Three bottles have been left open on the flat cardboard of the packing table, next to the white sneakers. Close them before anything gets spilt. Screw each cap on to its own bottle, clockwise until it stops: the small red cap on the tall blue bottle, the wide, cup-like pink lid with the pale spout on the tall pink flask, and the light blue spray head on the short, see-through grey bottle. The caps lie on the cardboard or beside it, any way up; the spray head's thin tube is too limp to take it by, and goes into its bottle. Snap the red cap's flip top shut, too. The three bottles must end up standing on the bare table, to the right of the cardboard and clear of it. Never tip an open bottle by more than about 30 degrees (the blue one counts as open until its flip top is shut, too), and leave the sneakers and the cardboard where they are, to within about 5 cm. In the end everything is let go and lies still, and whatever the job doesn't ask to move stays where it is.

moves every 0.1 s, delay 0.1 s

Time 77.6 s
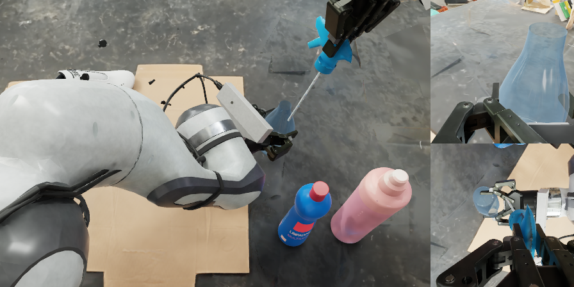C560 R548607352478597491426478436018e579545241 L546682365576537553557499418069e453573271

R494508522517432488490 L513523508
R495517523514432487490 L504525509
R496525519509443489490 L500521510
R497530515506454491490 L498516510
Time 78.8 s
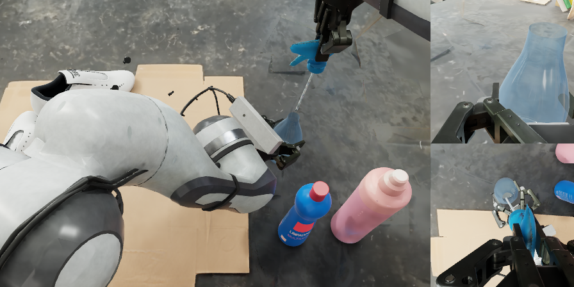C560 R547620361500600499504499400018e575546245 L550692366576537553558499418069e456581276

R498503498501497501490 L499501502
R499502498
R501501497
R501499497
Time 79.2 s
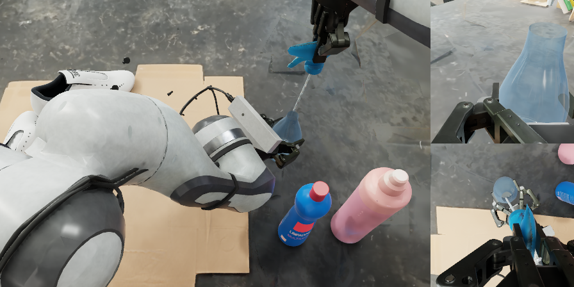C560 R546621361500600499507499400018e575546245 L550692367576536554558500418069e456582276

R501498497
R501498498
hold
hold
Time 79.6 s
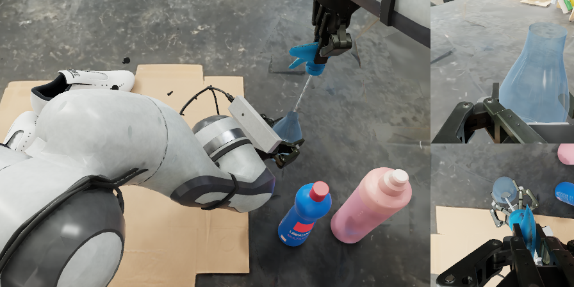C560 R547620360500600500508500400018e575546244 L550692367576536554558500418069e456582276

hold
R498501501
R498500501
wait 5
R499504504498501500490
R500508506497501500490
R500510507496501501490
R499510508496500501490
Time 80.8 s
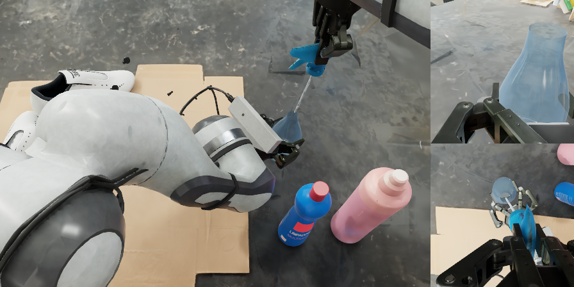C560 R547622360500600499507499400018e575546245 L550692367576536554558500418069e456582276

R498506507496500501490
R497502506497500501490
R496506504
R496511503
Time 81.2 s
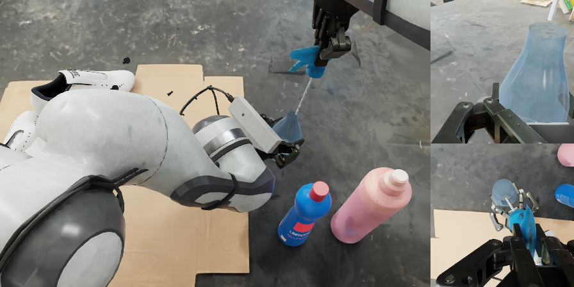C560 R548624361501600498507498400018e575546247 L550692367576536554558500418069e456582276

R495526503
R495540503
R494553503
R494560502
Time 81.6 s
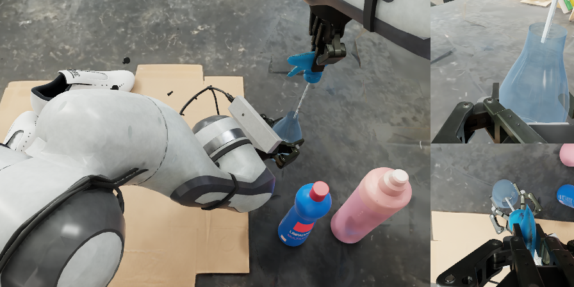C560 R547630362501600497507497400018e574547249 L550692367576536554558500418069e456582276

R494561502
R493560501
R493554501
R494548501
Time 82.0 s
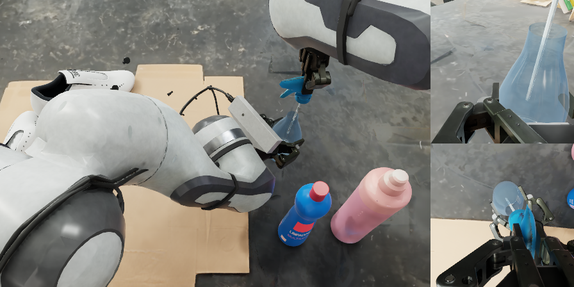C560 R547648363501600497507496400018e572549253 L550692367576536554558500418069e456582276

R494537501
R495529501
R496517500
R496509500
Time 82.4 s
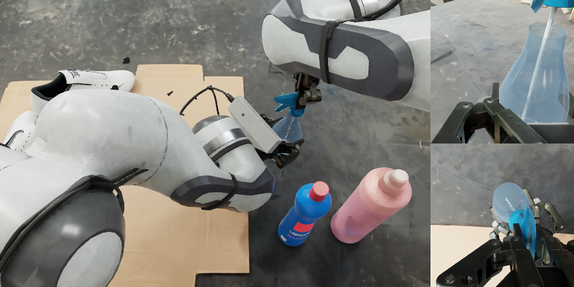C560 R546659363502600496507496400018e571551257 L550692367576536554558500418069e456582276

R496503499
R496501499
R496501499
R496501499
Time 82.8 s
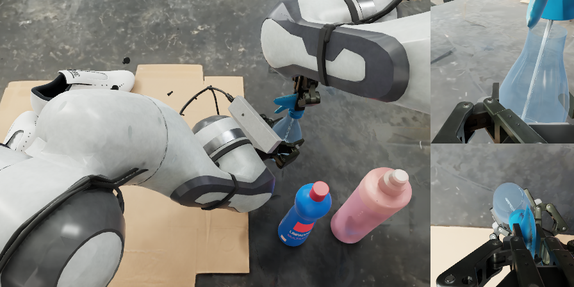C560 R546661363501600496507496400018e570551258 L550692367576536554558500418069e456582276

R497501500
R498501500
hold
hold
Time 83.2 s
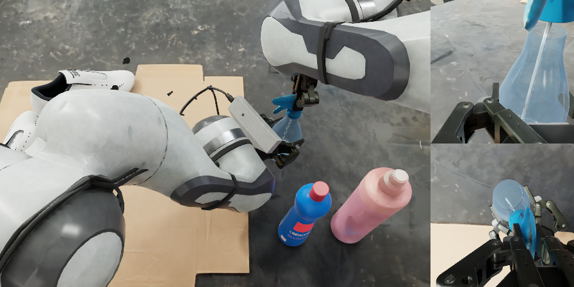C560 R545661363500600496507496400018e570551258 L550692367576536554558500418069e456582276

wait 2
R500505500
R500508501499500501490
R500513501
R501516501
R500514500
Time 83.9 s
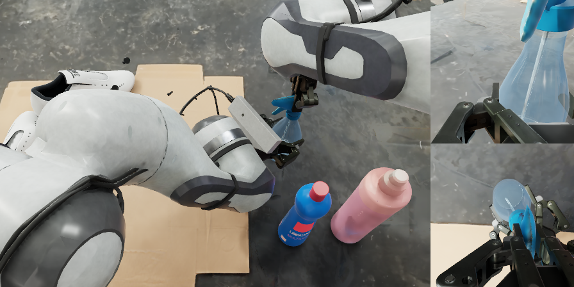C560 R545662363499600495507495400018e570551258 L550692367576536554558500418069e456582276

R500510500
R500510500500522500490
R500510500500544500490
R500510500499562499490
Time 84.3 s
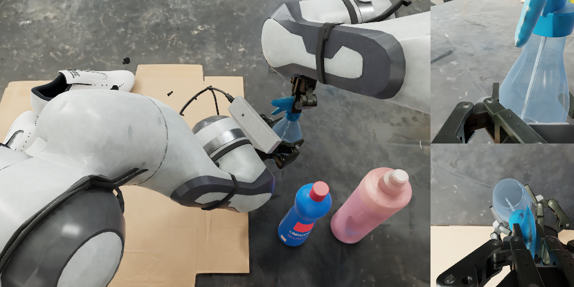C560 R545663363498600495497495400018e570551259 L550692367576536554558500418069e456582276

R500510500499569499490
R501510500500572499490
R501509500500574499490
R501509499500574499490
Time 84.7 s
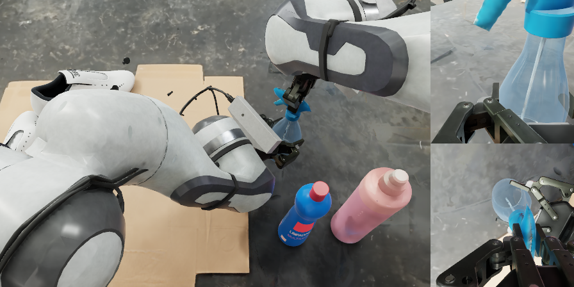C560 R545663364495600496427494432018e570551258 L550692367576536554558500418069e456582276

R501509499500575499490
R502509499500574499490
R502509499500574499490
R501507499501552499490
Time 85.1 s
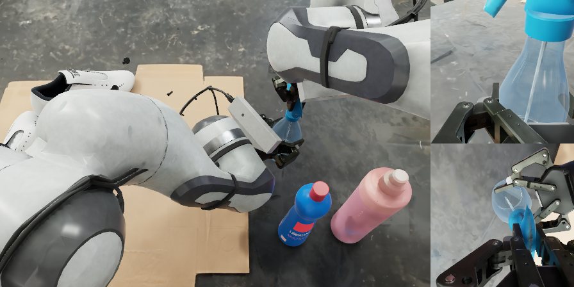C560 R545664364494600499400494492018e570551257 L550692367576536554558500418069e456582276

R501505499501530499490
R502504498501514499490
R502504498501507499490
R501504498501504498490
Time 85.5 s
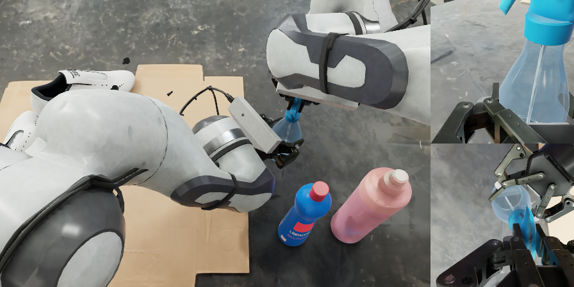C560 R544664364494600501403494524018e570550256 L550692367576536554558500418069e456582276

R501504498501503498490
R501504498
R501504498
R501504498
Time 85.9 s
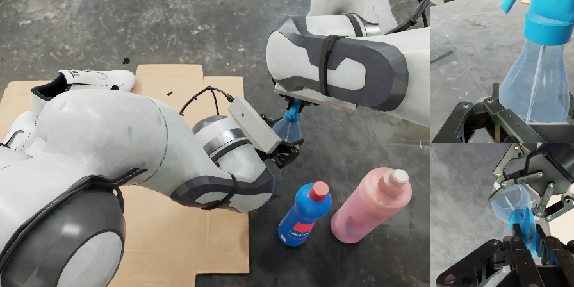C560 R544664364494600502404494527018e570550255 L550692367576536554558500418069e456582276

R501504498
R501504498
R501504498
R501504498
R502504498500515498490
R502504498499530499490
R502504498499541498490
R502504498499545498490
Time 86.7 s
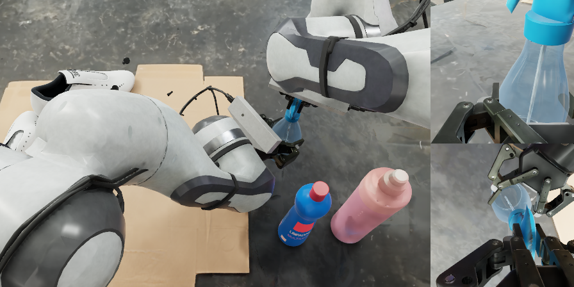C560 R545664364494600503414494550018e570550255 L550692367576536554558500418069e456582276

R502504498500547498490
R502504497500548497490
R502504498500533497490
R502504498500518497490
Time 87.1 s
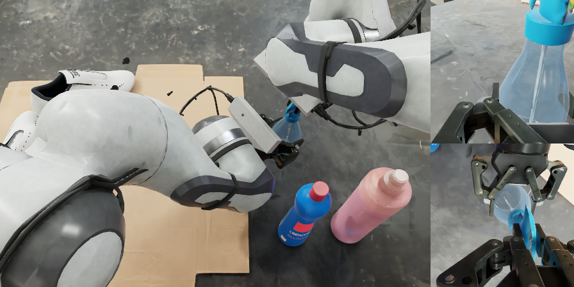C560 R545664364495600504442494582018e569550254 L550692367576536554558500418069e456582276

R502504498500507497490
R502504498500503497490
R502504498500501497490
R502504498500500497490
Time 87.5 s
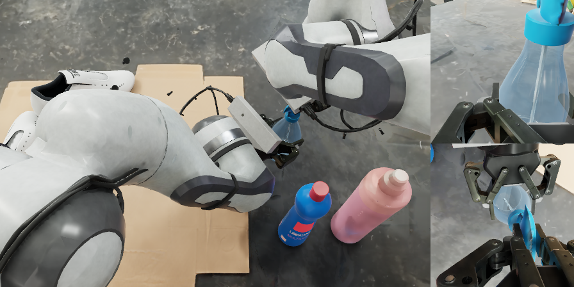C560 R545664364496600504452494587018e569550254 L550692367576536554558500418069e456582276

R502504498500500497490
R502504498500500497490
R502504498500500497490
R502504498500500497490
R502504498500500497490
R502504498500500497490
R502504498500500497490
R502504498500515497490
R503504497500529497490
R503504497500540496490
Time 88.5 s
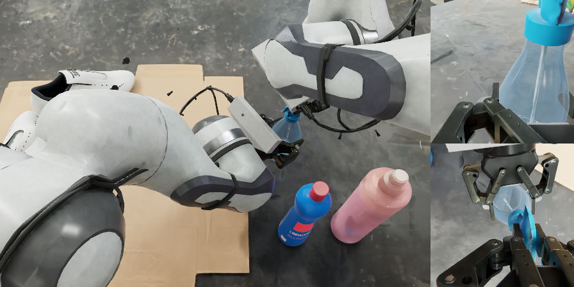C560 R545664364496600505459494591018e569550254 L550692367576536554558500418069e456582276

R503504497500545496490
R503504497500533497490
R503504497499518497490
R503504497499508497490
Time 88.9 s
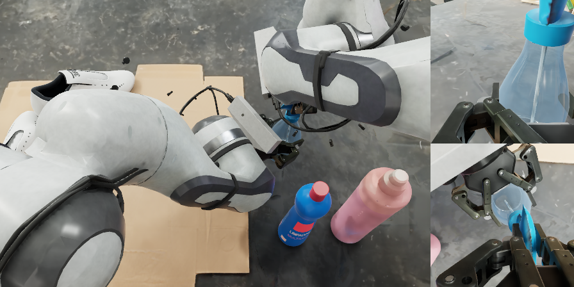C560 R545665364498600506496494600019e569549254 L550692367576536554558500418069e456582276

R503504497499505497490
R503504497499505497490
R503504497499504497490
R503504497499503497490
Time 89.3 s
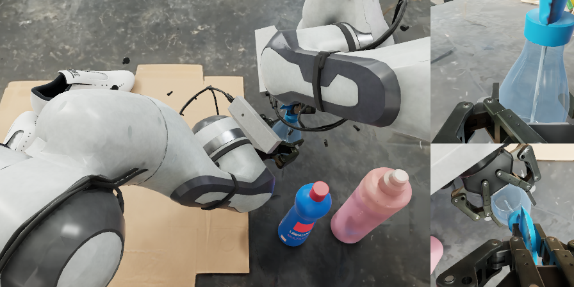C560 R545665364499600506499494600019e568549254 L550692367576536554558500418069e456582276

R503504497499502498490
R503503498
R503503498
R503503498
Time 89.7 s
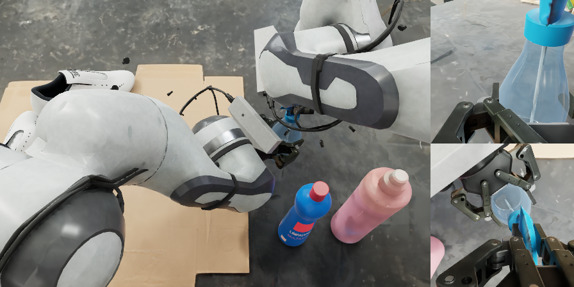C560 R545665364500600506501494600019e568549254 L550692367576536554558500418069e456582276

R503503498
R503503498
R503504498499512499490
R503504498499523499490
R503504497499535499490
R503504498498543499479
R503504498498533499477
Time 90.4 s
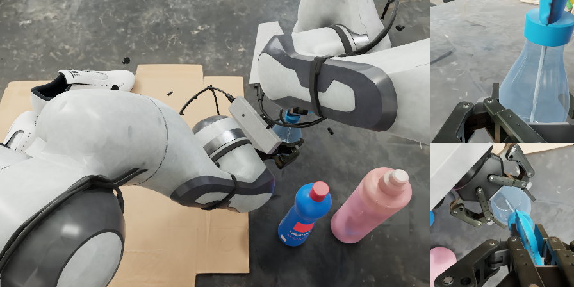C560 R545665364501600506524494597024e568549253 L550692367576536554557501418069e456582276

R504504498498521499475
R504504499498511499472
R504504499498508499472
R504504499498507499472
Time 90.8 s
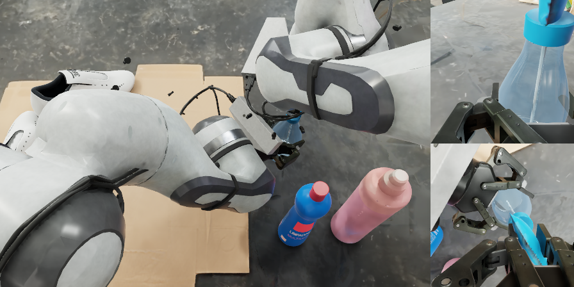C560 R544665363502600506540493592028e568549253 L550692367577536553557502418070e456582276

R504504499498507499490 L499500501
R504504499498507499490 L499500501
R504504499498507499490 L499500501
R504504500498506499490 L499500502
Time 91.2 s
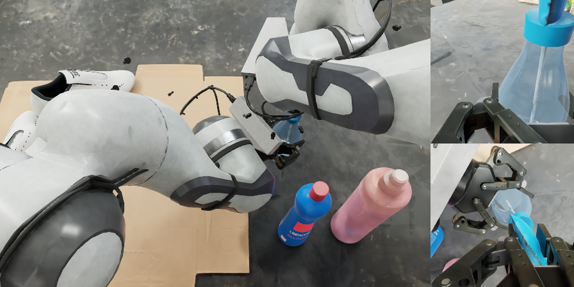C560 R544665363502600506541493591028e568549253 L550692366577536553557502418070e456582276

R504504500498505499490 L499500502
R504504500498505499490 L499500502
R504504500498505499490 L499500502
R504504500498504499490 L499500502
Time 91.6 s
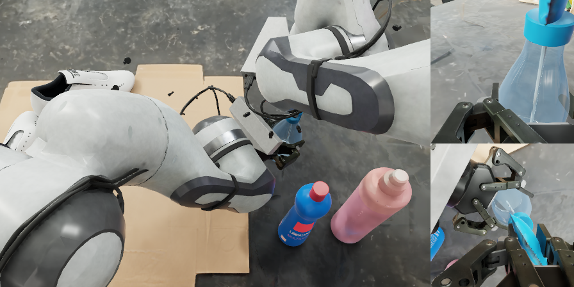C560 R545665363502600506542493590028e568549253 L550692366577536553557501418070e456582276

R504504500498504499490 L499500502
R504504500497503499490 L499500502
R504504500497502499490 L499500502
R503504499497502499490 L499500502
